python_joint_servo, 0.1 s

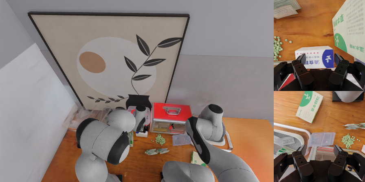R joints -12 -48 -21 -164 -18 117 117, 247 -391 264, -1 0 -100, 1 100 0, 70. L joints -39 8 6 -146 -5 149 119, 365 -12 90, -8 2 -100, 23 97 0, 72. Camera -76 32 1139, 65 -3 -76, -6 -100 -1
right.servo_j([-0.202, -0.839, -0.372, -2.869, -0.315, 2.043, 2.050])
right.gripper.move(0.070)
left.servo_j([-0.679, 0.142, 0.100, -2.541, -0.083, 2.597, 2.074])
left.gripper.move(0.072)

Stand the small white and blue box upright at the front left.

right.gripper.move(0.071)
left.servo_j([-0.675, 0.041, 0.107, -2.545, -0.039, 2.515, 2.037])
